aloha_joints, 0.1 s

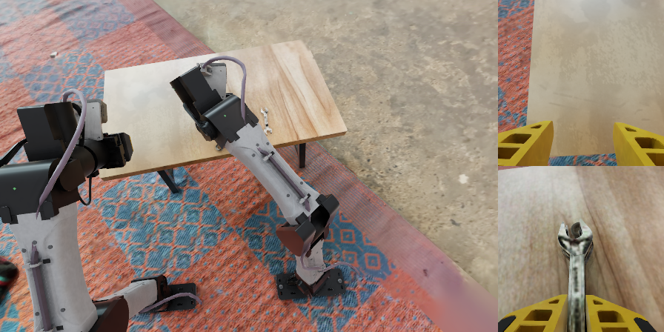R joints 38 109 128 -64 31 28, 425 -1 348, 79 -3 -61, -5 -100 -1, 11. L joints 3 76 109 -78 0 0, 299 233 384, 70 3 -71, 4 -100 0, 40. Camera -39 -49 876, 46 -2 -89, -9 -100 -2
[0.049, 1.325, 1.901, -1.367, 0.005, 0.004, 0.43, 0.657, 1.899, 2.229, -1.119, 0.547, 0.489, 0.11]

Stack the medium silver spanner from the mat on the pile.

[0.049, 1.325, 1.901, -1.367, 0.005, 0.004, 0.43, 0.658, 1.898, 2.182, -1.118, 0.547, 0.491, 0.00]
